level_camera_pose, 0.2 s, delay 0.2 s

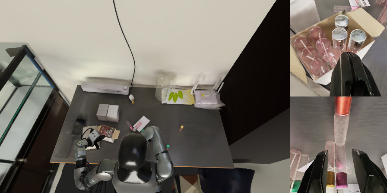R -81 1049 317, -1 91 43, -100 0 -3, 29. L -265 1012 358, 66 54 53, 62 1 -78, 0. Camera 1103, 1 83 56, 100 -1 0
R480762329499591543400500497029 L434753340566554553562501422000

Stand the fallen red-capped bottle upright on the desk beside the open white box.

R480766329499591542400500497028 L434750339566554553563500422000
